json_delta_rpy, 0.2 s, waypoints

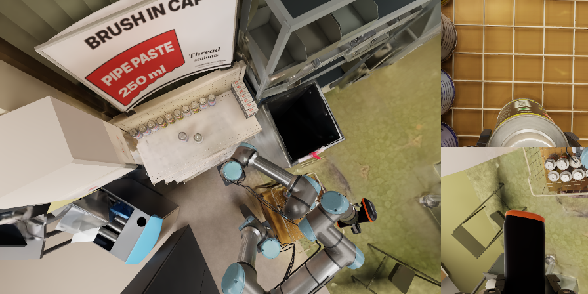R 363 -174 519, 45 -59 -67, 35 81 -48, 40. L 390 -233 -318, -8 -7 -99, -99 11 7, 66. Camera -73 251 1365, 6 14 -99, 90 -44 -1

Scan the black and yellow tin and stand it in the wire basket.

{"right": {"position": {"x": 0.1, "y": 0.0, "z": -0.1}, "grip": 0.00}, "left": {"position": {"x": -0.1, "y": 0.2, "z": 3.0}, "rotation": {"roll": 0.1, "pitch": 0.1, "yaw": 0.0}, "grip": 1.00}}
